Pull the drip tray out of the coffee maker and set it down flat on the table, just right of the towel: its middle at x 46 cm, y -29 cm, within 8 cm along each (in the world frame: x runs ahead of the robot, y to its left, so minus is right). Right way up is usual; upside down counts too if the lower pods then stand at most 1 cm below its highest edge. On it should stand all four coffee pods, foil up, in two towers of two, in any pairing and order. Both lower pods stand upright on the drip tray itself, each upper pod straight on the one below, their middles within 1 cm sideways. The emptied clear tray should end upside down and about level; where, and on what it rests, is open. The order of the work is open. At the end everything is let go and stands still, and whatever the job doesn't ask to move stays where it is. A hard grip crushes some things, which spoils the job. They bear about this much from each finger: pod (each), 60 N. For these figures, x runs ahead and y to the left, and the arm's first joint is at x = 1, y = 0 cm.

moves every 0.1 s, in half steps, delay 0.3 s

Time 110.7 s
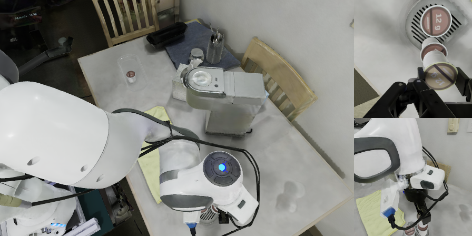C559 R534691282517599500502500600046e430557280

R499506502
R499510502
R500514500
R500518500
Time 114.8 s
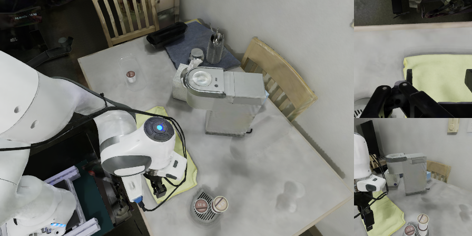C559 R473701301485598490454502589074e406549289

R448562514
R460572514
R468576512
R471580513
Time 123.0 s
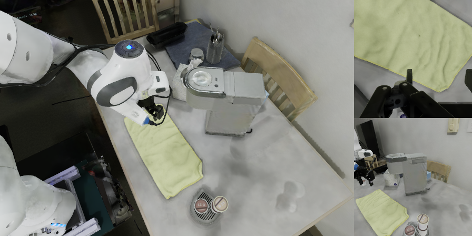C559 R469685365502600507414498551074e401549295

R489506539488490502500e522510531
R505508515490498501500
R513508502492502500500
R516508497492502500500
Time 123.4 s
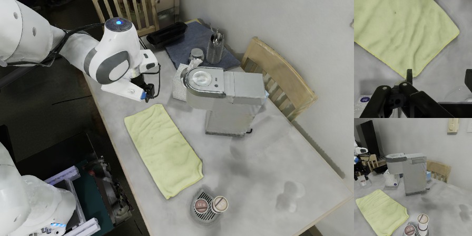C559 R460683381501600504406499533074e404550299

R514508498492502500500
R512508498492502502500
R509508501494502502500
R507506502
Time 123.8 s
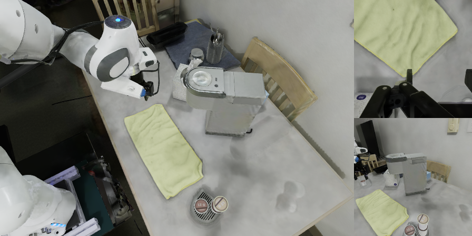C559 R460684382501600503405500532074e404550300

R504504501
hold
hold
hold
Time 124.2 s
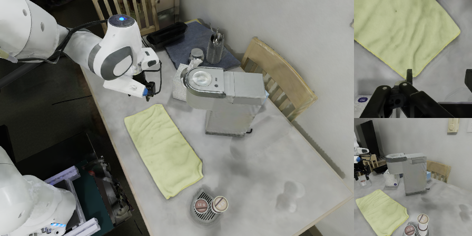C559 R461685382500600500405500532074e406551302

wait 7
R495496510500498500500
R492496521502494499500
R485500540506478500500
R480506558509462503500
R477516576514450504500
R476526591516446505500
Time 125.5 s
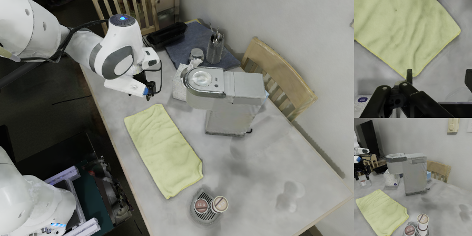C559 R461685383500600500405500532074e407551303

R474534600519444507500
R473540604519442509500
R474540606519442509500
R476540608519442509500
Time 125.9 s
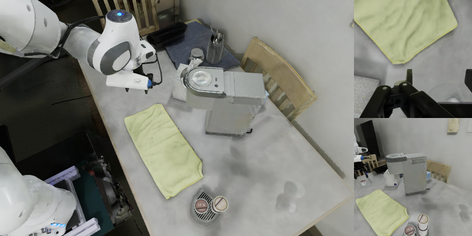C559 R458684390499600504400498510074e408552305

R479540609519444507500
R479538609519444507500
R479538609519444509500
R479538609519444509500
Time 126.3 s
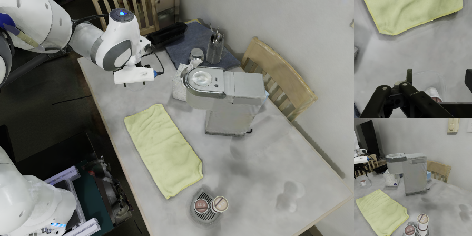C559 R453688402494599510402496481074e412555311

R481538608522444510500
R480540606522444510500
R481542602520444511500
R481542596520448511500
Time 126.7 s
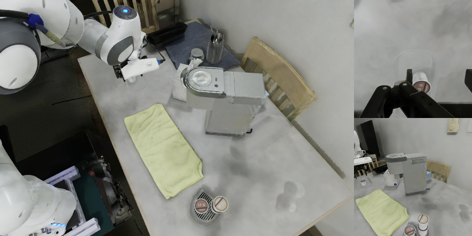C559 R449692415488598514412496453074e418560318

R487534575516462510500
R489536560511472509500
R492536549509480508500
R490536543506484506500
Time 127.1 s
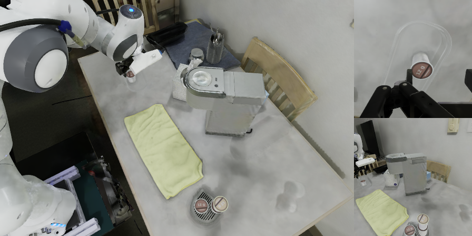C559 R446696429481597518429499430074e425567325

R490534536506486505500
R492532530504490505500
R493530525503492503500
R494530521503494503500
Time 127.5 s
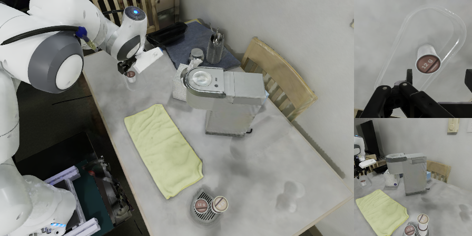C559 R445699433478596519434500425074e428571328

R491530519
R491530519
R492528521
R494524521
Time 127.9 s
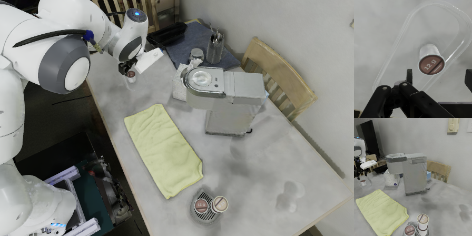C559 R444703435477596518436499423074e430574330

R498518520
R499516517
R499514517
R498514515
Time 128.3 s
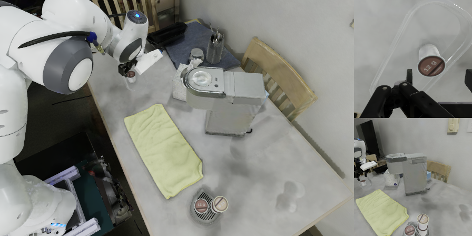C559 R443704435476595518436498423074e431575331

R498514515
R498512515
R499510511
R500506508
hold
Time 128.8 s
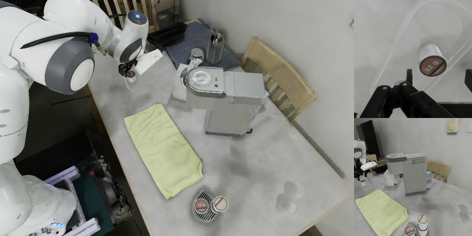C559 R443705436476595518437499422074e431576331

hold
R500496500
R499496498
R499496496
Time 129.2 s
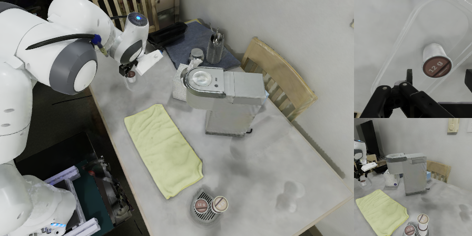C559 R443707437476595519437500422074e432577332

R499498496
R499498496
R499498496
R499498496
R499498496
R495510497
R494520500
R494524500
R492530500
R494532502
R496532501
R499530502
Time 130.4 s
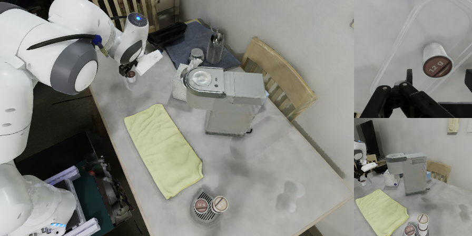C559 R442708438475595519437500422074e432578333

R501526502
R501524502499500498490
R503524503499500496490
R505520503499500496493
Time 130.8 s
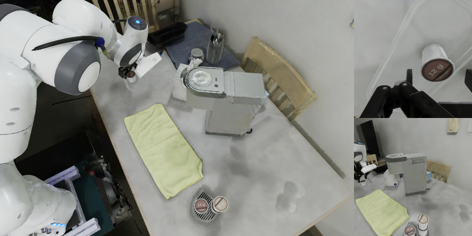C559 R441711438475595519437499422074e433580334

R505516503
R507512502
R509510501
R509510501
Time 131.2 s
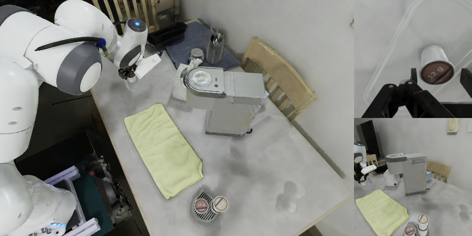C559 R440712438475595519437499422064e433580334

R509510501
R507510502
R503508503
R501504504
R501502504
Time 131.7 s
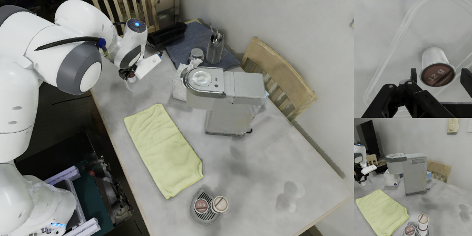C559 R441713438476595519438500422064e433581335

hold
hold
hold
hold
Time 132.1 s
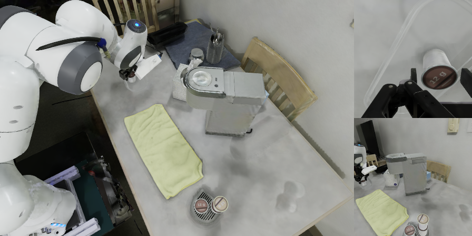C559 R441714438476595519437500422064e433581335

hold
R499500498500500500460
R499500498500500500460
R499500498500500500460
R499500498500500500460
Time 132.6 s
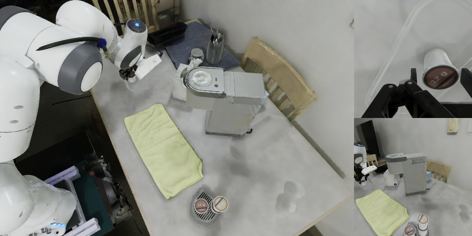C559 R441714438476595519437500422063e433581335

R499500498500500500460
R499500498500500500460
R499500498500500500460
hold
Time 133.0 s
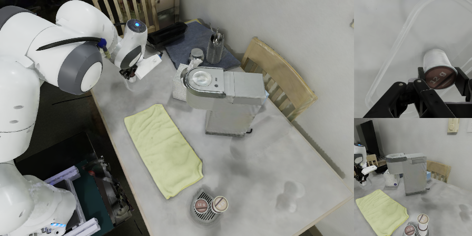C559 R441714438476595519437500422045e433581335

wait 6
R499498498
R505478494
R510458491
R516430485
R520406477
R520390469
R516384464
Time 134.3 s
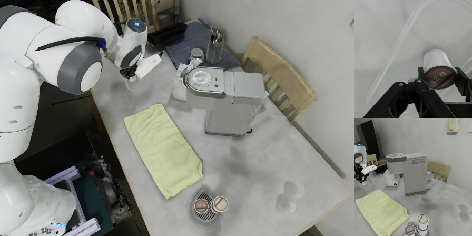C559 R443712439477595520437501423045e432580334

R513390452
R510396443497498505490
R511416426498508507490
R512430410500518506490
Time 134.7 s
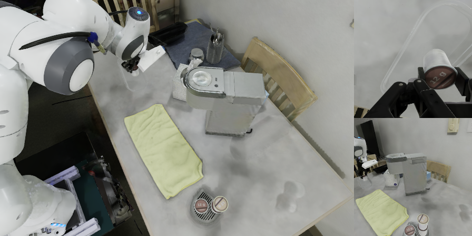C559 R447700437478596520436502423045e431574330

R512452396499526504490
R512466388501528504490
R512474388501530502490
R512478388502532499490
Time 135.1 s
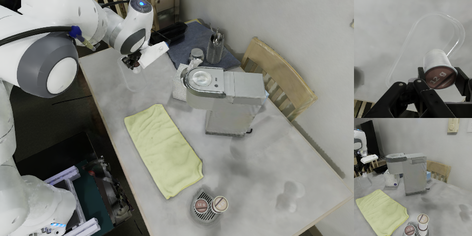C559 R452689430478595521431500428045e427567322

R512478390502532499490
R511478392502532499490
R513476393501532498490
R515476393501532498490
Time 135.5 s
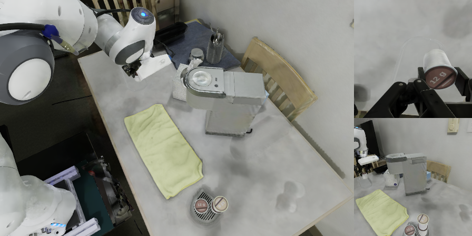C559 R456687415481595524420499440045e422560314

R514476395503532497490
R516476395503532497490
R520476394501530498490
R522478395501530496490
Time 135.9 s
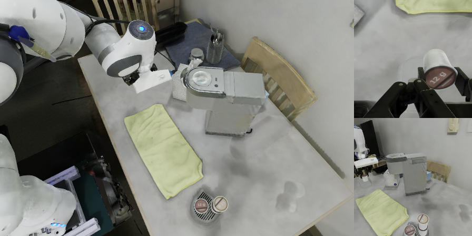C559 R459687401484595526411498454045e416555307

R525478396503530495490
R525478396503530497490
R523478399503530497490
R526476400503530497490
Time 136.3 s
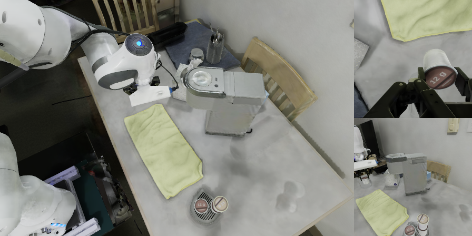C559 R463686387489595528404498471045e409551301

R528476401503530495490
R527478404503530495490
R530478405501530496490
R530478407501532498490
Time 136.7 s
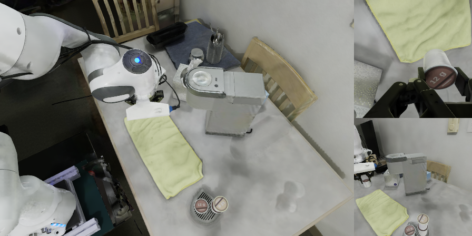C559 R469685371495595530401498489045e402549296

R531478409501532498490
R533478410503534497490
R535480410503534497490
R536480414503534497490
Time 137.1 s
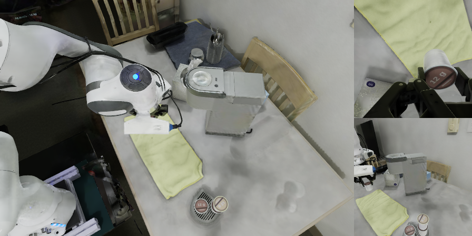C559 R474684359500596530400499503045e397548293

R536480414501534498490
R539480415501536498490
R539480417501534498490
R543480416501534498490
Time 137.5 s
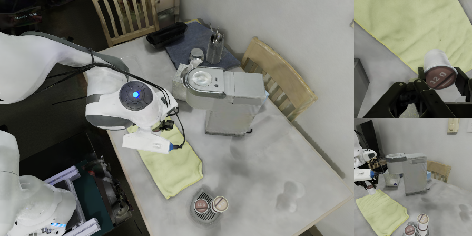C559 R481683344506595529402499522045e394547290

R545482413501534498490
R545482415499532498490
R547484414499532498490
R548482416499532498490
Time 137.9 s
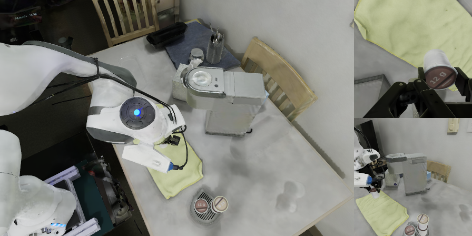C559 R487682333511595529407499537045e393547289

R551482420499532498490
R555482420499532498490
R560482421499532498490
R563484424501532498490
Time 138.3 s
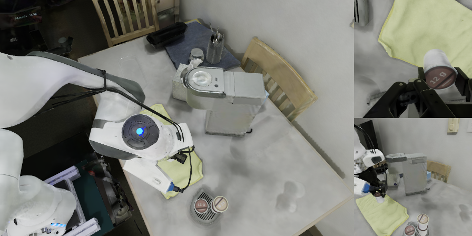C559 R493681320515595526415499553045e394547287

R565486424502532499490
R566490421500532500490
R568492421500530500490
R568492421500532500490
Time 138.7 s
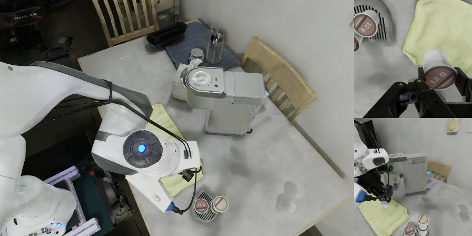C559 R500679308521595523425500567045e395547286

R570494420500532500490
R568494423500532500490
R562502435501528502490
R554512446501524502490
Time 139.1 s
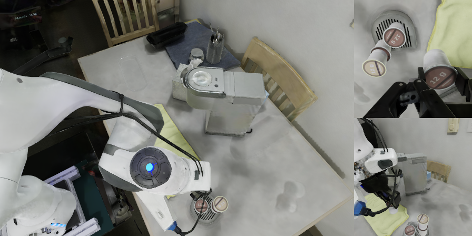C559 R508678295524595519438500578045e399548285

R541530464501514502490
R533542477500508500490
R526536488
R522536495
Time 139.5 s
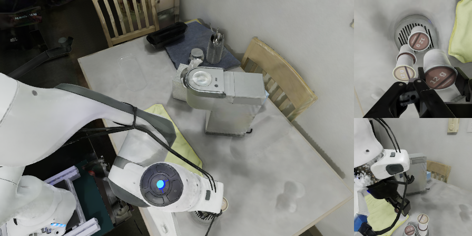C559 R515678285527595515450500586045e405548284

R520530502
R520528504
R519522507
R517520509
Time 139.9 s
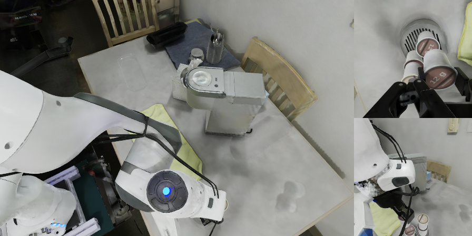C559 R516684283526596514453500588045e411550284

R518518511501494498490
R516516512501494498490
R516518512
R516516512
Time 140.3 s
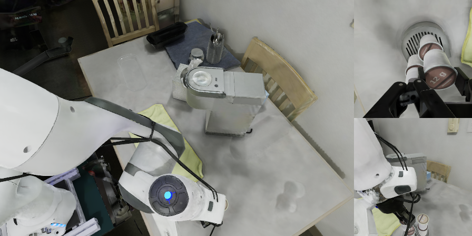C559 R517688282526596513454500589045e415551284

R516512512
R516506510
R516500510
R516498510
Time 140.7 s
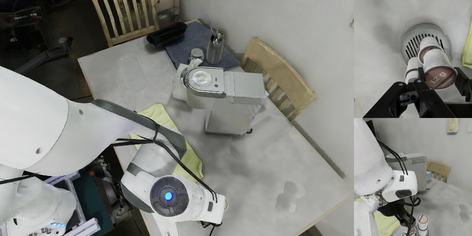C559 R517691282526596513453500588045e418551284

R516496510
R516498510
R513498509
R508500506
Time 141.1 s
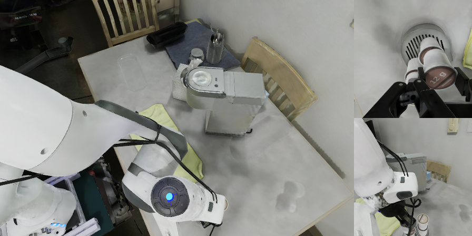C559 R517692282526596513453500588045e419552284

R505502503
hold
hold
hold
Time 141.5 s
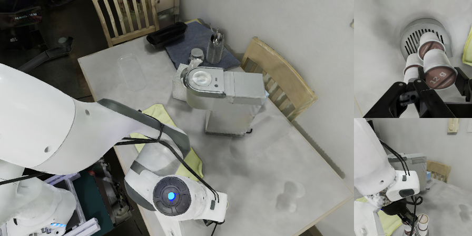C559 R519691283527595515452500587045e419552284

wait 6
R499504496
R499510496
R501512498
R501518498
R502520499
